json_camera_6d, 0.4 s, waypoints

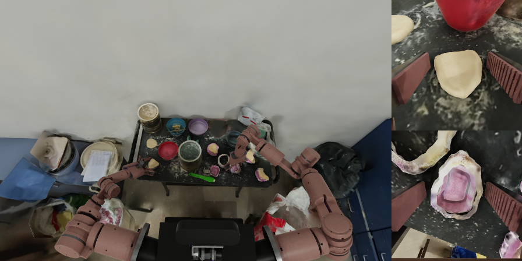R 221 212 1381, 2 50 87, 90 -39 20, 74. L -241 185 1396, 59 -18 79, 69 62 -37, 71. Camera 1317, -2 -49 -87
{"right": {"position": [0.221, 0.212, 1.381], "rotation": [-0.440, -0.775, 0.455, 0.898, -0.393, 0.200], "gripper": 0.074}, "left": {"position": [-0.241, 0.185, 1.396], "rotation": [0.420, -0.764, -0.489, 0.690, 0.619, -0.374], "gripper": 0.071}}

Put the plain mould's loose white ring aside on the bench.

{"right": {"position": [0.220, 0.211, 1.381], "rotation": [-0.443, -0.774, 0.452, 0.896, -0.395, 0.201], "gripper": 0.050}, "left": {"position": [-0.241, 0.185, 1.396], "rotation": [0.421, -0.763, -0.490, 0.690, 0.620, -0.372], "gripper": 0.072}}
